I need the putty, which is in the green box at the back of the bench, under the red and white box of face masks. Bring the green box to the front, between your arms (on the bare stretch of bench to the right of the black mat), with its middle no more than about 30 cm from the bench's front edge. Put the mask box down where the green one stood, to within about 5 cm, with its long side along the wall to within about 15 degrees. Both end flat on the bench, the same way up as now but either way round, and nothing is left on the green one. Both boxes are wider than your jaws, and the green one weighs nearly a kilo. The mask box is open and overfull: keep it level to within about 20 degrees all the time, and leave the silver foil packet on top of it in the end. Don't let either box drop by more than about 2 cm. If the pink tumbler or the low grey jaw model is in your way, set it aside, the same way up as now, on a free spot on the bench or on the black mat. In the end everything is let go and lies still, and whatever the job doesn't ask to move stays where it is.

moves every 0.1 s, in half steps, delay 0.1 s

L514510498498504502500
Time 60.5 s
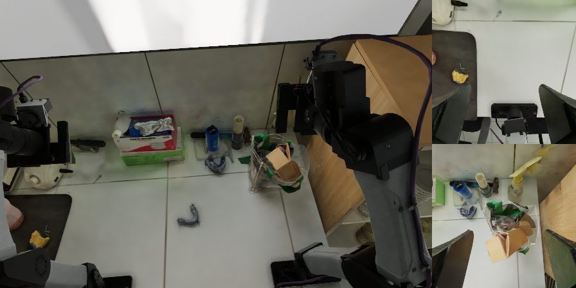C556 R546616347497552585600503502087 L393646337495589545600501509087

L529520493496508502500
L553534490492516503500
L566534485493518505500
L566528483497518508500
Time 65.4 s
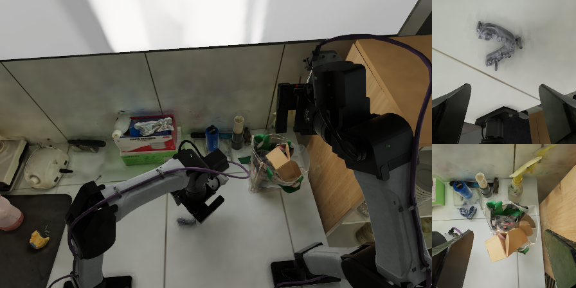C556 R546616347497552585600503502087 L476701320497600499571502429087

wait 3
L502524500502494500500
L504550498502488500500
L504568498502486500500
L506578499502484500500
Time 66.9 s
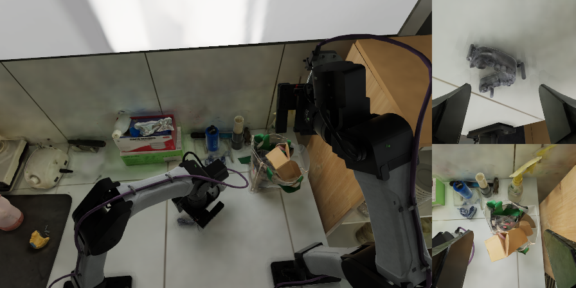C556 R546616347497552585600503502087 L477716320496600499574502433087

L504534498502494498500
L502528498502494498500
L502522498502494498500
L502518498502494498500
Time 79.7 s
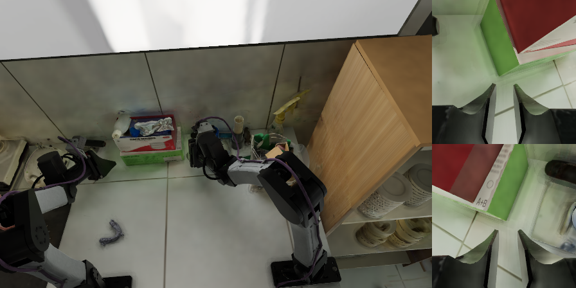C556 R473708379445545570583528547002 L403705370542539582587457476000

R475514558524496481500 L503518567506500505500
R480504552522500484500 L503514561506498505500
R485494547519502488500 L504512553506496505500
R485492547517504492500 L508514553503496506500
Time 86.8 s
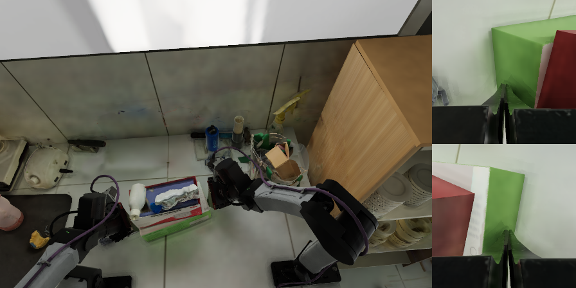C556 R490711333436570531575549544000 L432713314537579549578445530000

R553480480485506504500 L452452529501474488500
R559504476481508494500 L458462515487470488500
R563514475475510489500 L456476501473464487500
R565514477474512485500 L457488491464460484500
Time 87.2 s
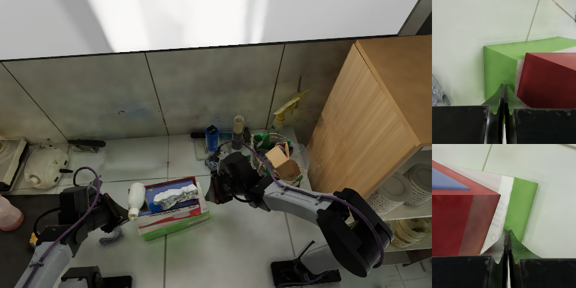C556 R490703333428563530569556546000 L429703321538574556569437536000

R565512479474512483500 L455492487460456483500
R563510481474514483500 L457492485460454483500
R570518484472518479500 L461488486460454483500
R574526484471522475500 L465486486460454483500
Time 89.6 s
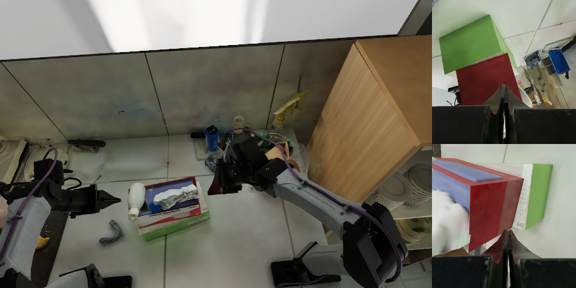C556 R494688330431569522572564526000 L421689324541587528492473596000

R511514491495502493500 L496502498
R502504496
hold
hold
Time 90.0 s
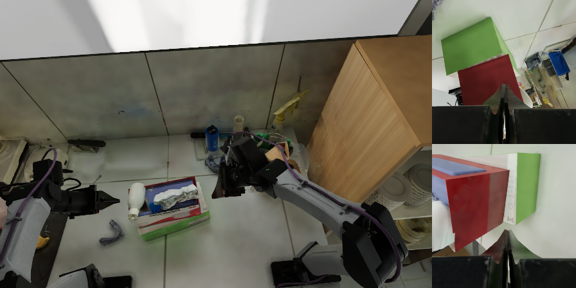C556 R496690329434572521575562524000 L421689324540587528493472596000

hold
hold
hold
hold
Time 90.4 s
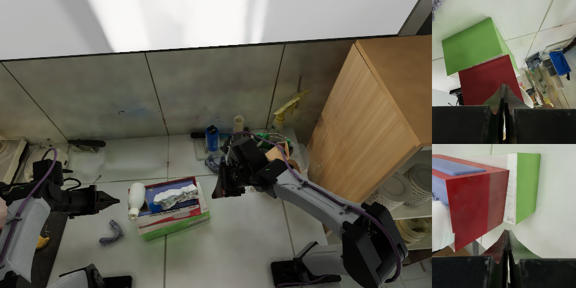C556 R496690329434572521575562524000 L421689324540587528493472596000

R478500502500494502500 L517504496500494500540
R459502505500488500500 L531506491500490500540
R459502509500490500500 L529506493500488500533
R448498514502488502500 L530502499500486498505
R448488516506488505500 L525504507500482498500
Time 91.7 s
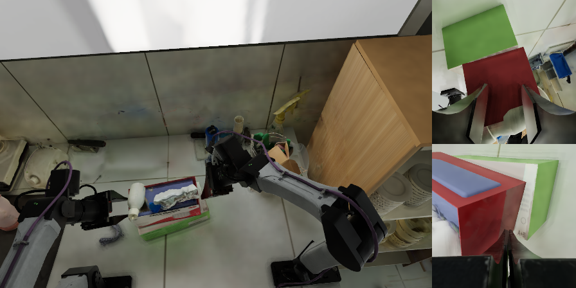C556 R487692330434573514574561528000 L429690319537588530484474595043

R461476506505490513500 L519492512505500492500
R465478506505490513500 L517492512505500492500
R469482507503492510500 L515494512505500494500
R471482507503492510500 L515494510505500494500
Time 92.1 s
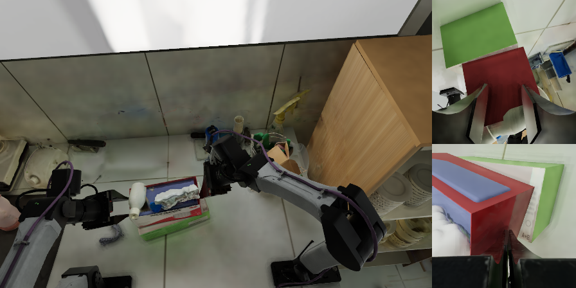C556 R485692330433572515573562530000 L430690319537588531484474595043

R471484505503492508500 L513494510505500494500
R471484505503492508500 L513494510505500494500
R473484505503492508500 L511494509505502494500
R475484503503492510500 L513494506503504494500
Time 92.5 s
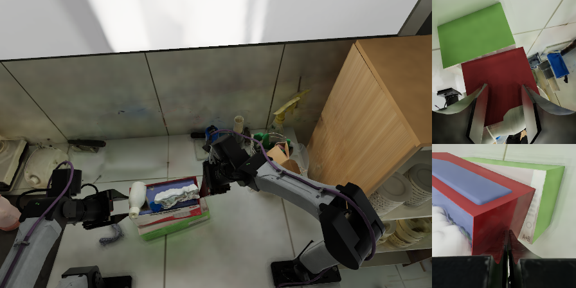C556 R485692331433573514573562530000 L430690321536588532482473594043

R478484502503494510500 L514494502503506494500
R480484500503494510500 L514494500503506492500
R480482500503494510500 L514494500501506492500
R480482500503494510500 L514492500501504492500
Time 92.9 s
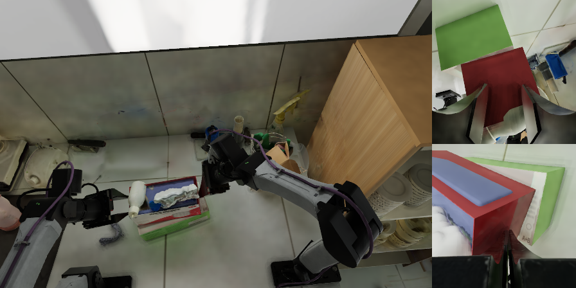C556 R485692331433573514573561531000 L429690321535588533482472594043

R480482500503494510500 L514492500501504492500
R480482500503496510500 L514492500501506492500
R480482500503496510500 L514492500501506492500
R480482500503496510500 L514492500501506492500
R482482500503496510500 L514492500501504492500
R482482500503496510500 L514492500501504492500
R470462499504494517500 L522478500503508488500
R460440498505490523500 L530464501504510484500
R455414507505490523500 L525438511504510482500
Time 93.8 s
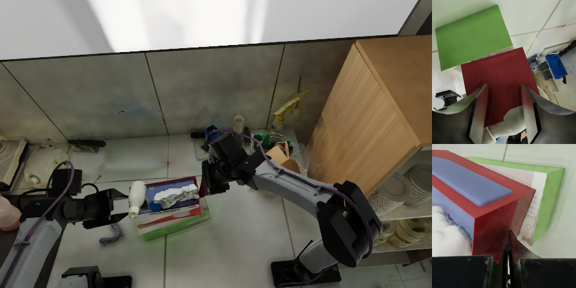C556 R485692331433573513573561531000 L429690321535588533482472594043

R450388516507490523500 L520412520506510485500
R439392541507492525500 L509418547504510482500
R429414556505494527500 L503438565504514480500
R427440558501494524500 L501462566500516478500
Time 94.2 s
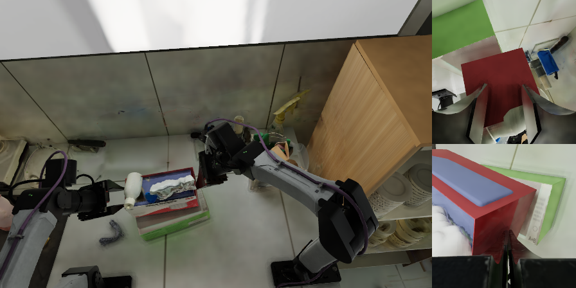C556 R481683338433572516573561533000 L426683328532588535481470593043

R429454554500494522500 L504468569500520478500
R429452554502494522500 L506462573507522477500
R429446556503494525500 L507456579511524477500
R427452558503494525500 L509464580511524475500
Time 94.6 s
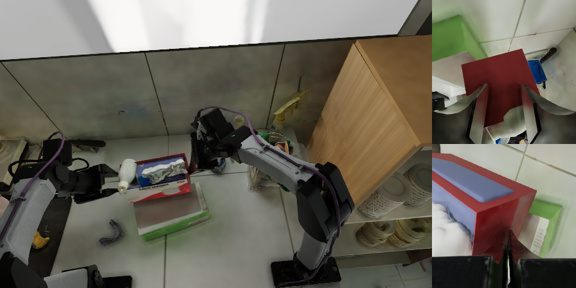C556 R475684350433573517574560530000 L420684340532590530482474595043

R427458556501494524500 L509472578509526475500
R428462552502494522500 L514476572507526475500
R433486539502492522500 L520500559507524475500
R439508527500492522500 L527522543505522474500
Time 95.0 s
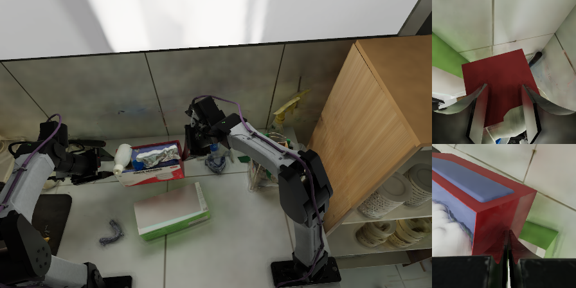C556 R470685362434572520574561529000 L414686354532589531485472595043

R442516514500492522500 L531530528503520472500
R440522515505490525500 L531542526503518474500
R440524517509492527500 L532552524503516474500
R442522516509490527500 L534554518503514474500
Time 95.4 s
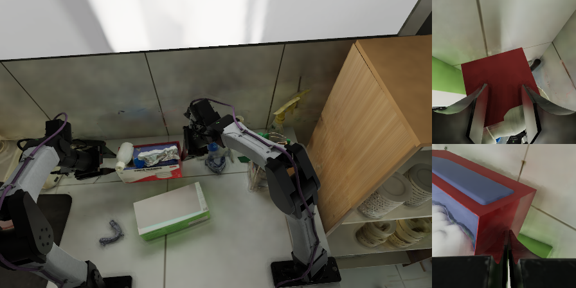C556 R468695366434573519575560527000 L412694360533589531489471595043

R442536516515492524500 L532562518501514474500
R441542520524492523500 L528564519501514474500
R446524514524492523500 L532544516501514474500
R443512528536494518500 L525530527501512476500
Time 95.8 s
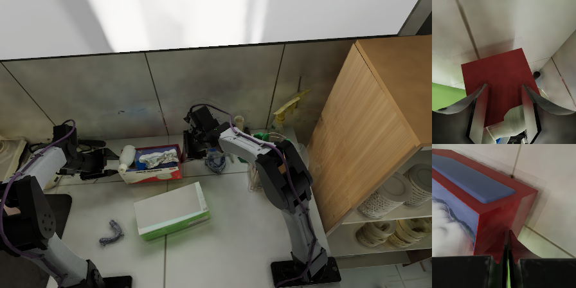C556 R466706369433571522574560530000 L410707364534589530490471595043

R439502541547496515500 L518516538502510478500
R434490547551496516500 L515504544502510478500
R433482543551496516500 L515494544502510478500
R434480535547496515500 L516494536500510480500
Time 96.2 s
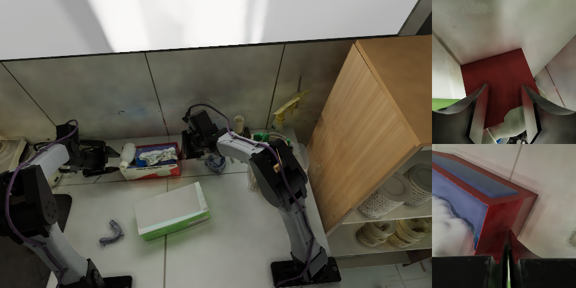C556 R463709377432565534573555539000 L407709371535588533489469594043

R434482531545496513500 L518494532498510480500
R429482538547496513500 L513494544496512479500
R422482550549496512500 L510496555496512479500
R441494538536498506500 L506500537494508481500
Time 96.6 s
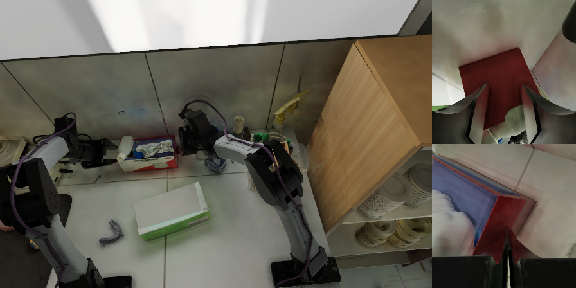C556 R459709385432557547573548548000 L403709381534587536491465593043

R463504522522502500500 L507506507490504485500
R487510505512504497500 L504510482485502488500
R506516505507506495500 L492512483487500490500
R518510504505504494500 L478506481487500490500
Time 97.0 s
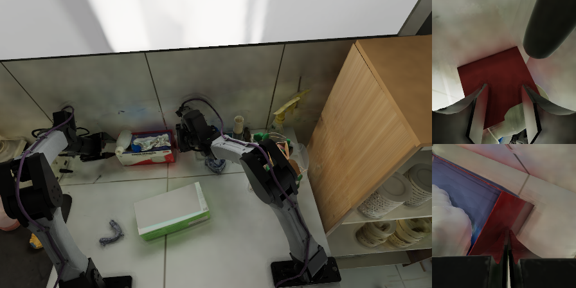C556 R458709389433553551574544551000 L402709384535586537491463593043

R532504506505504494500 L466500480487500490500
R538474488504504496500 L464472466487500492500
R546446471503506494500 L465448450488500497500
R554410452503506494500 L462426427488498501500
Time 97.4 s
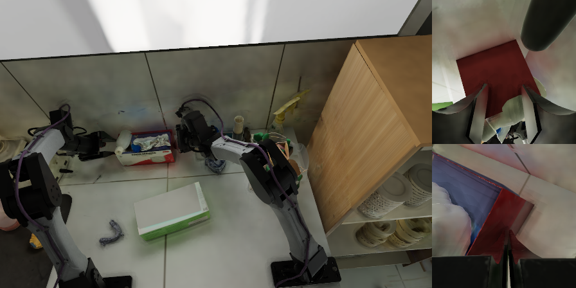C556 R459710387432554551574544552000 L401706383540585535491466594043

R553374442504506496500 L461396413492498503500
R554380434503508494500 L464382409495498506500
R554410430497508490500 L468390406493498505500
R554470450492510485500 L474438425490498503500
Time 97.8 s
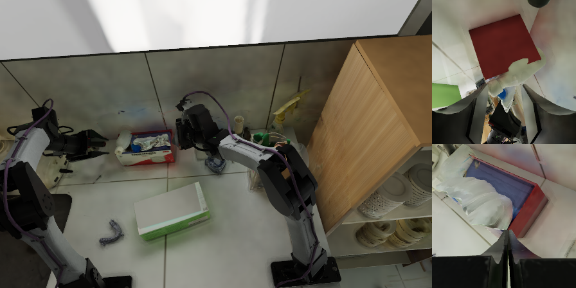C556 R460685379428545552569544557000 L398689374539584537490464593043

R554516470488512483500 L478478445486498500500
R552540486486514480500 L480500464486498500500
R551542492488516483500 L479504469488498503500
R547532495490514485500 L477504473490498503500
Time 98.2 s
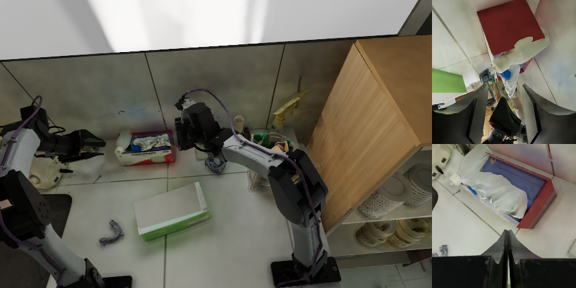C556 R461684376428547551569544557000 L399686370540584535491465593043

R545528497492514485500 L477504475490498503500
R540518501493514487500 L478502479492498503500
R530502505499512492500 L483500488493498505500
R517492506502508496500 L491500495497498506500
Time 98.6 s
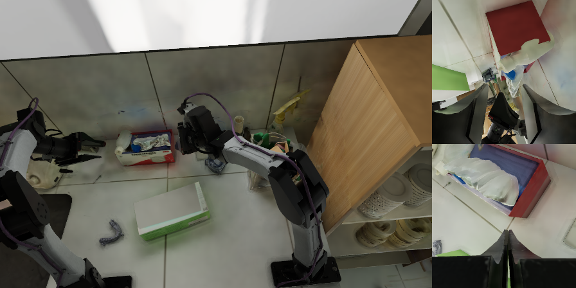C556 R465688374433554551574542552000 L397686367541585532490469594043

R509494507 L492500501
R506500505 L494502501
R504504504 L496500502
R502504502
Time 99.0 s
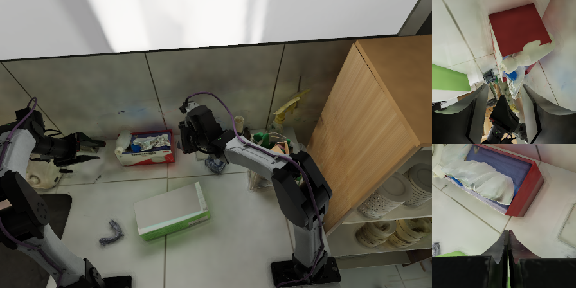C556 R466687374435554553575541551000 L396686367539586532490470595043

hold
hold
hold
hold
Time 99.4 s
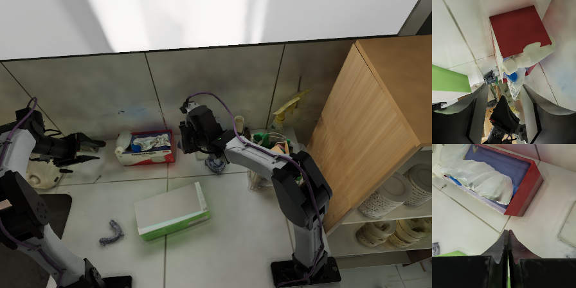C556 R466687375435554553575541551000 L396686367538587532490470595043

hold
hold
hold
hold
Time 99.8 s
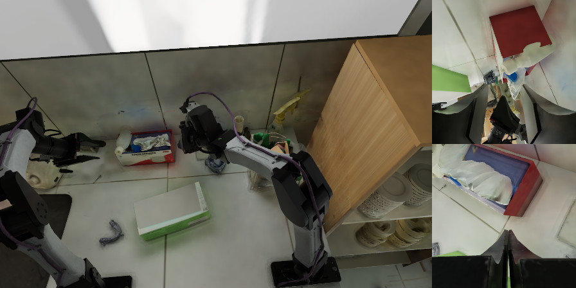C556 R466687375435554553576541551000 L396686367538587532490470595043

hold
hold
hold
hold
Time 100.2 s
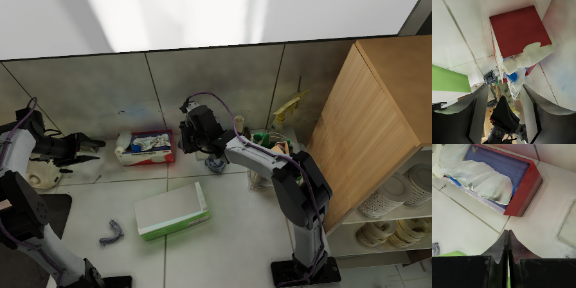C556 R466687375435554553576541551000 L396686367538587532490470595043

hold
hold
hold
hold
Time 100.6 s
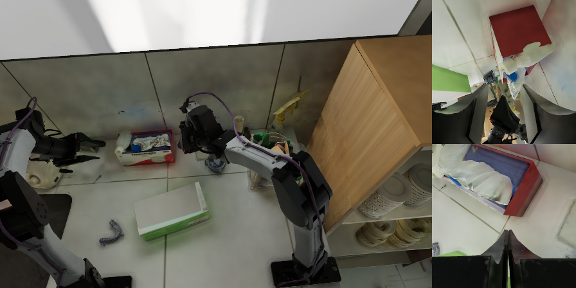C556 R466687375435554553576541551000 L396686367538587532490470595043

done
